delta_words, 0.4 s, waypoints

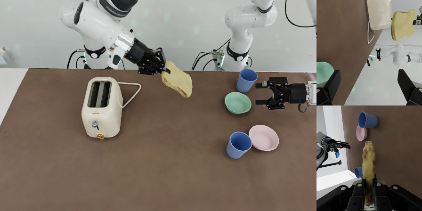R 34 606 588, 78 61 -11, -61 79 4, 11. L 381 692 558, -92 33 23, -30 -94 14, 88. Camera 884, 1 81 59, 100 -1 0

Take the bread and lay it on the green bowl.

R right 143 down 21 near 15 tipnear 3 cw 3 tipright 28 close 11 L left 24 up 45 near 7 tipaway 6 ccw 3 tipleft 13
